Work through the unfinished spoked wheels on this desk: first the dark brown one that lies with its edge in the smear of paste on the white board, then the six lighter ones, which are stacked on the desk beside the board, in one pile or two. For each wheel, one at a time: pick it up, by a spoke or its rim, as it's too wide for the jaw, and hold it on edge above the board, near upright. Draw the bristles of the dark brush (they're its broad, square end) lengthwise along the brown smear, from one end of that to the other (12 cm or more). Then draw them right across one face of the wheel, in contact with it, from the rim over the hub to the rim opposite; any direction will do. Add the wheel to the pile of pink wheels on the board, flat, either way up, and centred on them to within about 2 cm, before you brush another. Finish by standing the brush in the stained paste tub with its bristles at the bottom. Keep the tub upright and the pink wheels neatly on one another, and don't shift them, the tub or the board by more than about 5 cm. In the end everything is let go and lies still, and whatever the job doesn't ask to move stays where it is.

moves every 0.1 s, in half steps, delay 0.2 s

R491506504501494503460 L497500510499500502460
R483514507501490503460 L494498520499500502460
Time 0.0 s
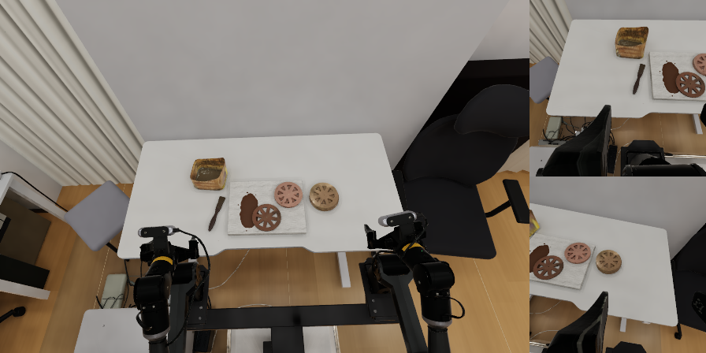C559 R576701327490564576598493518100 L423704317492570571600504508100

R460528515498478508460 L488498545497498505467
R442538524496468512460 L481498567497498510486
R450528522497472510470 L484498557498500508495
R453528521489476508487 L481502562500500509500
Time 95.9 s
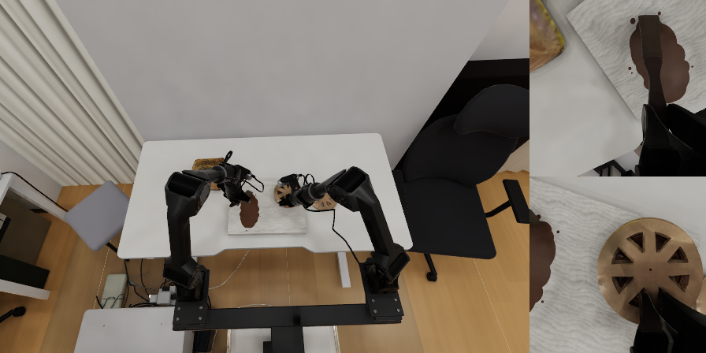C559 R516777384484591538594502534014 L458763375499600497585499448020

R503502511
R503502511
R504502509
R505500507
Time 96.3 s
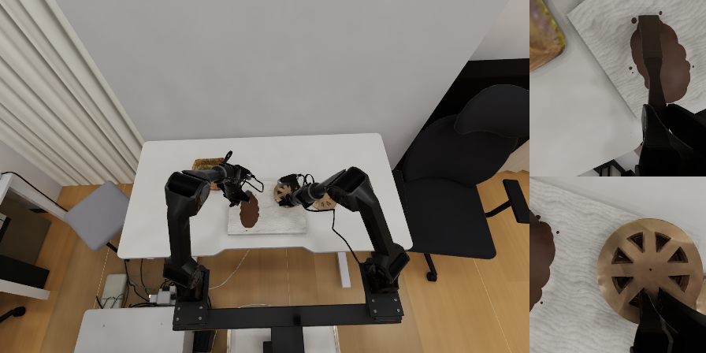C559 R515777385485591539594502534014 L457763375499600497585499448020

R504500505
hold
hold
R500500500503500499514
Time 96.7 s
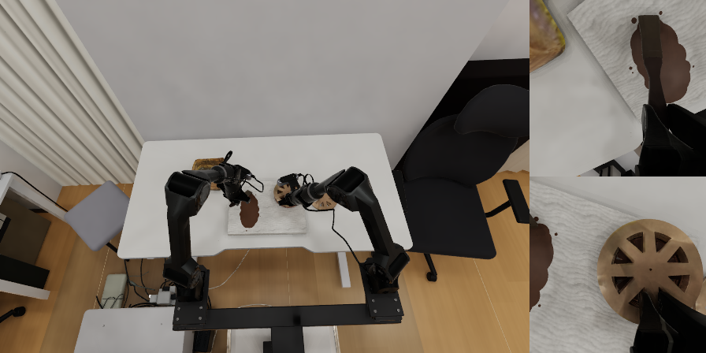C559 R516778386485591539594501534014 L457763375499600497585499448020

R500500500503500499508
R502488501
R501476498501498503500
R529476497503500499500
R555478495505504498500
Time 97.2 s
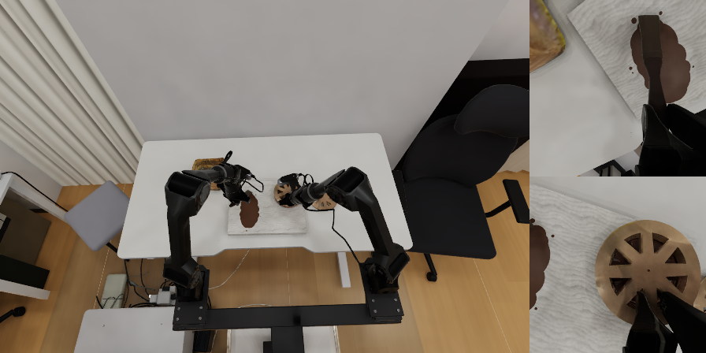C559 R516777386486590540594500533022 L457763375499600497585499448020

R575492494505508496500
R585500497505510496500
R578502498505510496500
R578502498503510499500
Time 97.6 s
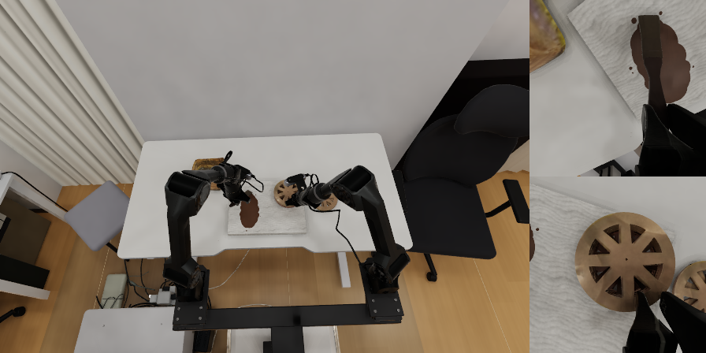C559 R525776384489590542595497531022 L457763375499600497585499448020

R580502499503512504500
R577502500502512505500
R571504499501514507500
R561504500501514507500
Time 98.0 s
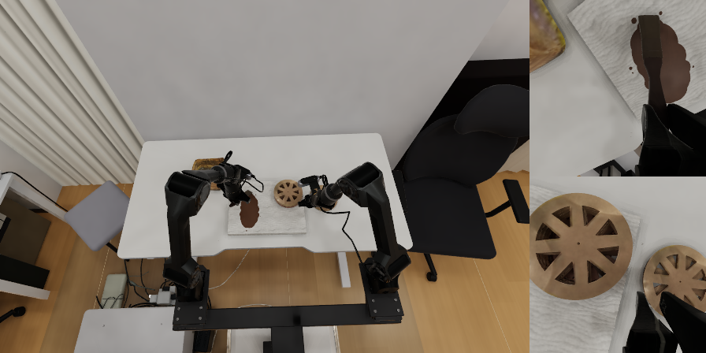C559 R539778384493590542597496524022 L457763375499600497585499448019

R552504500501514507500
R544504498501510507500
R529512497500506504500
R515518497
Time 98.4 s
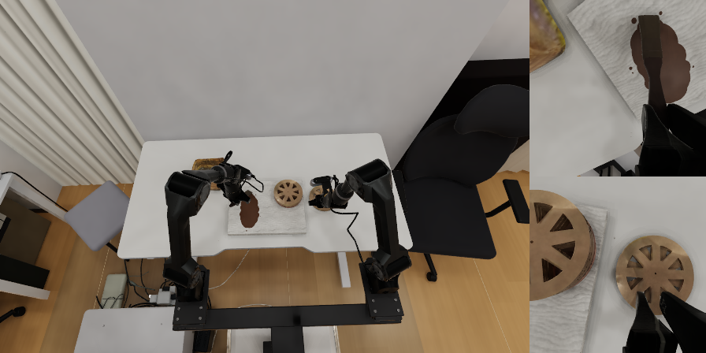C559 R549779384494590543599499516022 L457763375499600497585499448019

R508522497497502501500
R505520498
R504518500
R503516504
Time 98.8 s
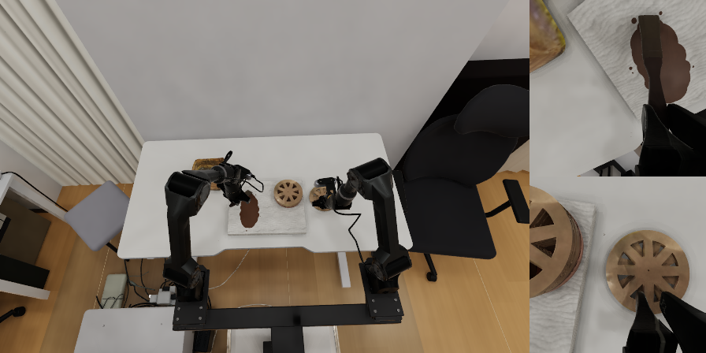C559 R552783383494591542599500513022 L457763375499600497585499448019

R502514505
R502510505
R500504504
R500500504
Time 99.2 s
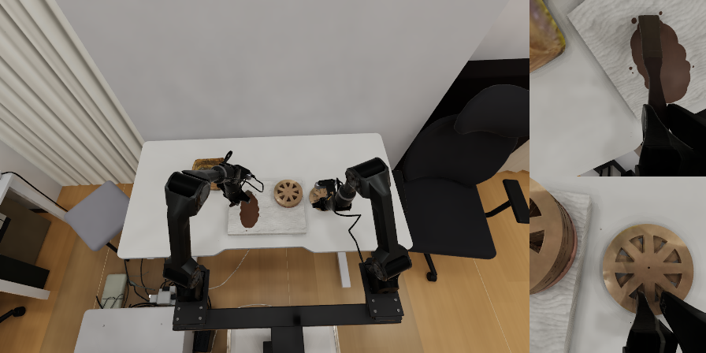C559 R553785383494591541599500513022 L457763375499600497585499448019

R498498504
R498498504
R498498504
hold
hold
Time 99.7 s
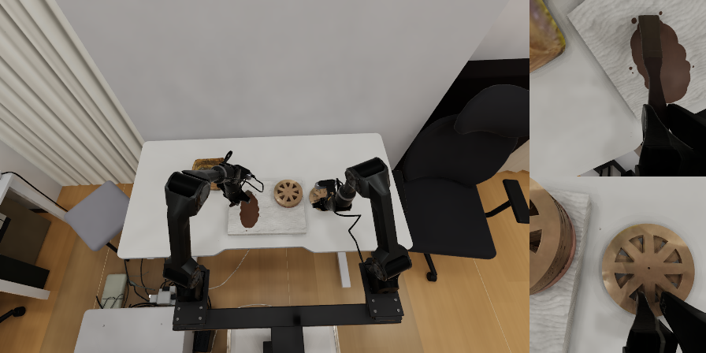C559 R553785383494591542599500513022 L457763375499600497585499448019

hold
hold
R503508504500502500500
R504514505
R503514504
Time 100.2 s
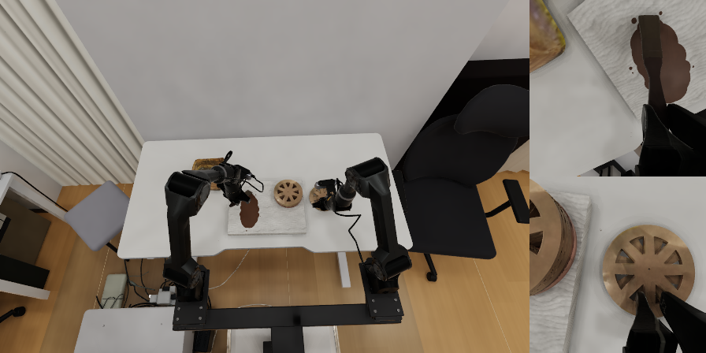C559 R553785383494591542599501513022 L457763375499600497585499448019

R502514501
R500516500500502500500
R500518500
R500516500
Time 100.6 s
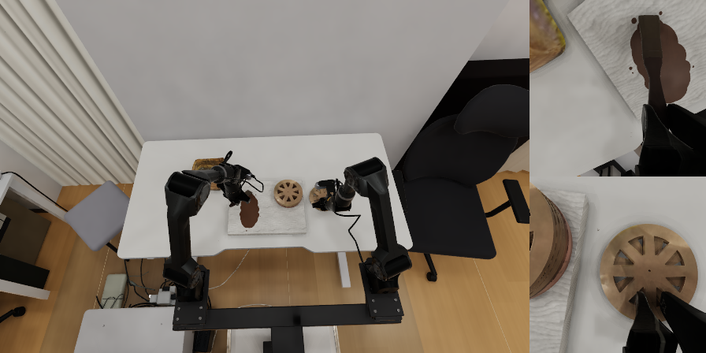C559 R553788384494590542599501512022 L457763375499600497585499448019

R500510500
R500504500
hold
hold
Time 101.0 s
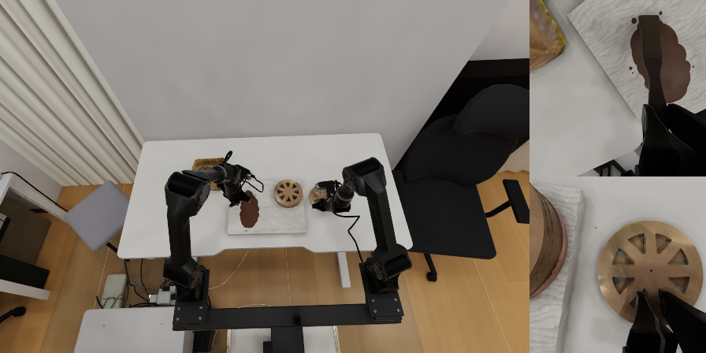C559 R553790384494590542599501511022 L457763375499600497585499448019

hold
R501502498498500499478
R499502497498500499478
R499502497498500499486
R500500496498500499487
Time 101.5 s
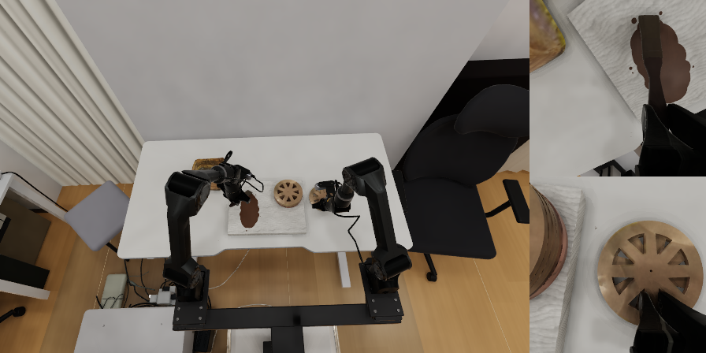C559 R553790384494590542599501511014 L457763375499600497585499448019

R499500497498500499487
R497486496
R496470495499500502490
R484444492497502505490
R472428488495502509490
R466422482493504510490
